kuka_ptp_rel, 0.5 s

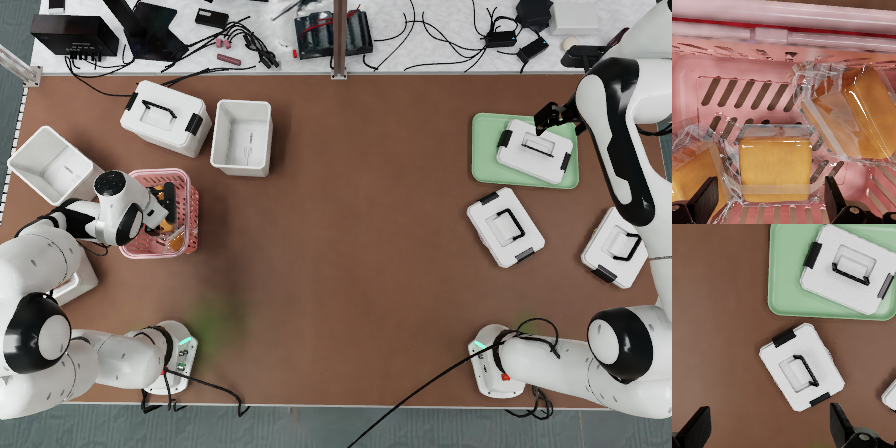R joints -6 0 7 -89 -1 85 2, 528 -516 477, -7 -1 -100, 0 -100 1, 89. L joints -11 -2 14 -155 15 152 73, 399 568 94, -3 10 -99, -99 -13 1, 82. Camera 142 -3 1302, 19 0 -98, 1 -100 0

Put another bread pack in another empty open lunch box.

R: GRIP(88.8)
L: PTP_REL {A1 0.65, A2 5.17, A3 -0.32, A4 0.19, A5 -0.38, A6 5.11, A7 0.16}
L: GRIP(81.5)
